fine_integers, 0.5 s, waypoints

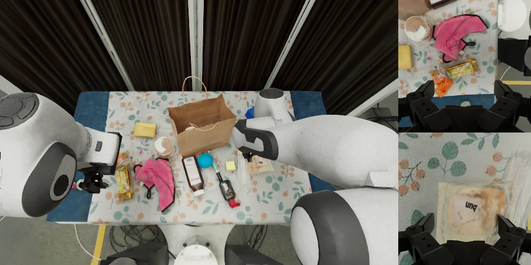R 451 -247 39, -32 -11 -94, -30 95 -1, 85. L 325 247 298, -2 0 -100, -100 0 2, 85. Camera 198 -21 880, 39 3 -92, 4 -100 -1
45083,-24653,3871,4291,-27644,911,8491,32488,24703,29787,22088,-22183,-207,8489

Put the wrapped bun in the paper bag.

44719,-25470,1871,4408,-27558,757,8500,32491,24702,29788,22088,-22184,-205,8489
